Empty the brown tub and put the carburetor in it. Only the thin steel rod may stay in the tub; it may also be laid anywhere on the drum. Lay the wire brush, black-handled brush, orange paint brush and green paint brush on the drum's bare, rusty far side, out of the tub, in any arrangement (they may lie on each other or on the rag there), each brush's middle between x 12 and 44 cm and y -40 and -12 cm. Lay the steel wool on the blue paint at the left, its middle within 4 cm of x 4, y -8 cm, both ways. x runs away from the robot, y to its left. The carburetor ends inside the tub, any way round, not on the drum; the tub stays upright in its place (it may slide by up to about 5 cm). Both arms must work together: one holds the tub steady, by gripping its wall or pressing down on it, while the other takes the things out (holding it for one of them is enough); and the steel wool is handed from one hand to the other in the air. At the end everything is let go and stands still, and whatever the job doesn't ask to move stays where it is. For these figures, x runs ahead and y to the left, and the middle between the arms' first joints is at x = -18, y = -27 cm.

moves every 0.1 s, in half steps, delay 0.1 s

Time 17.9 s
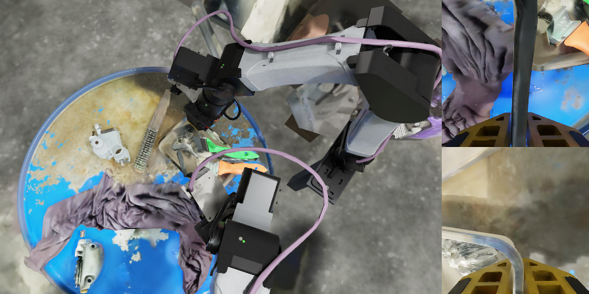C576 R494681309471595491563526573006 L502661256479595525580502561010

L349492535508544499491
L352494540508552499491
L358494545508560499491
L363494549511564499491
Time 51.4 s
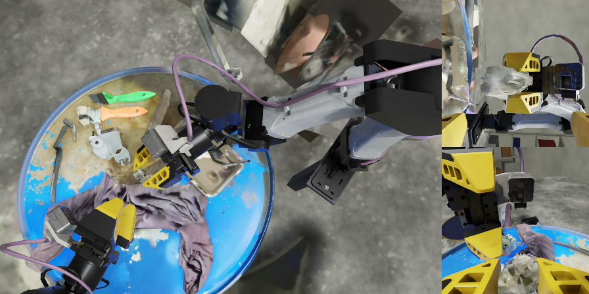C576 R469642269419511443443502582026 L466640259546504589500400504082

L527526572
L514514571501492501500
L505500566504490501500
L495494551504490501500
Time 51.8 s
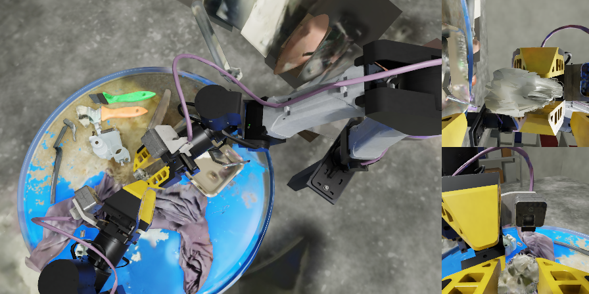C576 R469642269419511443443502582026 L474645267550506587501400506082

L493498544503490500500
L489500533501492499500
L489502525501492499500
L487502518501494499495
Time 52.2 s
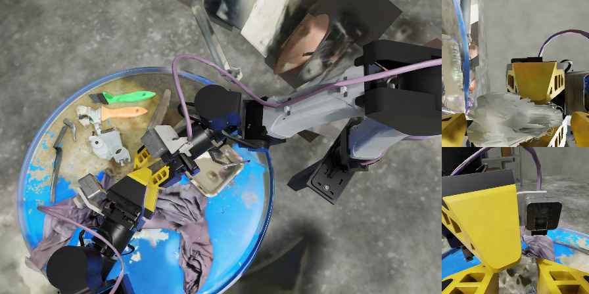C576 R469642269419512443443502582025 L475644272548505588502400505082

L488502516501494499495
L490502515501496499492
L490502515501496499492
L492502512501496499492
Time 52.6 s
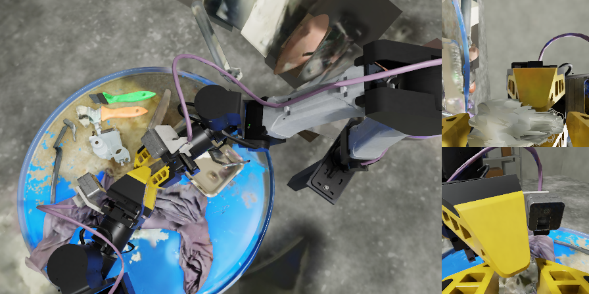C576 R469642269419512443443502582025 L474644273547505588502400505073

L495498506501498499492
L497498503501498499492
L499498501500500500492
L500500500500500500492
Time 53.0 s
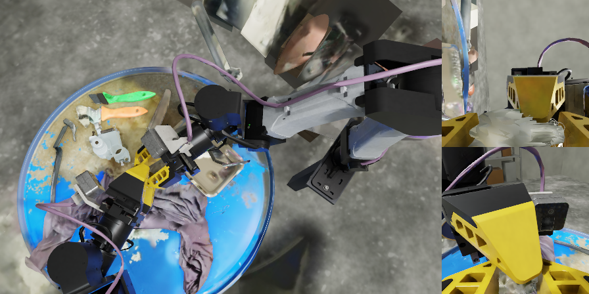C576 R469642269419512443443502582025 L473644274546504589501400504061

L500502500500500500492
L501502499500500500492
L501502499499500499492
L501504499499500499492
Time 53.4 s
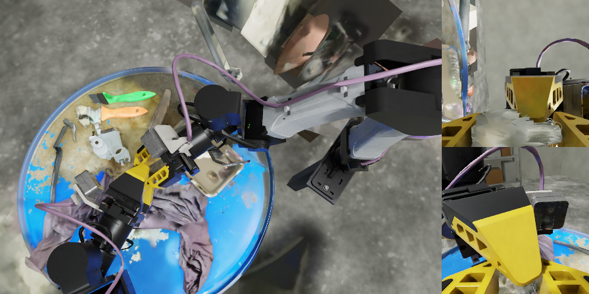C576 R469642269418512443443502582025 L473644274545504589501400503054

L501504499499500499495
L501504499499500499495
L501504499497500500506
L501504499
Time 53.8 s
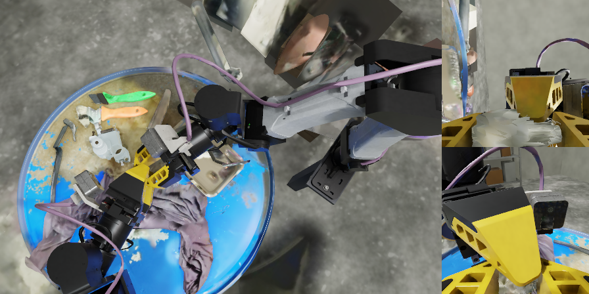C576 R469642269418512443443503582025 L473644274545504589501400503053

L501504499
L501504499
L501504499
L501504499
L501504499
L501504499
L501504499
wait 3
